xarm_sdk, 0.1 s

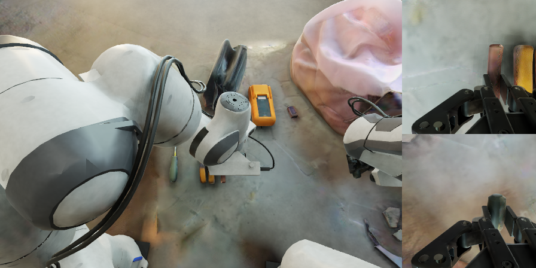R 344 -423 104, 2 1 -100, -9 100 0, 23. L 319 -21 34, -9 1 -100, -14 99 2, 16. Camera 1 -4 853, 47 8 -88, 14 -99 -1
right.set_servo_cartesian([344.3, -423.1, 103.8, 179.8, 1.2, -174.7])
right.set_gripper_position(226)
left.set_servo_cartesian([319.4, -21.4, 34.3, 178.9, -5.3, -172.1])
left.set_gripper_position(155)

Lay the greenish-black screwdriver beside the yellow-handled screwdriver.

right.set_servo_cartesian([333.7, -421.0, 113.0, 180.1, 0.0, -175.2])
right.set_gripper_position(4)
left.set_servo_cartesian([322.4, -27.9, 17.6, 180.2, -5.9, -172.7])
left.set_gripper_position(3)
